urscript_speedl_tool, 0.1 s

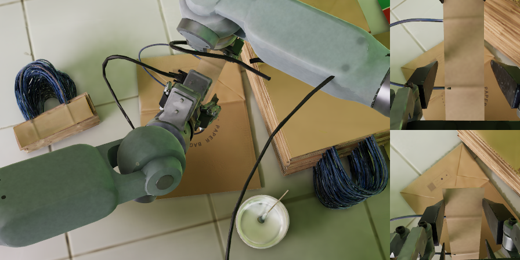R 41 979 424, 5 98 17, 89 3 -46, 43. L 8 1006 361, 24 74 63, 90 9 -44, 60. Camera 1194, 0 96 27, 100 0 0

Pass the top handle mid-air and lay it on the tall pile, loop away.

speedl(in_tool([0.000, 0.000, 0.000, 0.00, 0.00, 0.00]), a=5) # right
rq_move(163) # right
speedl(in_tool([0.000, -0.001, -0.071, 0.00, 0.00, 0.00]), a=5) # left
rq_move(105) # left
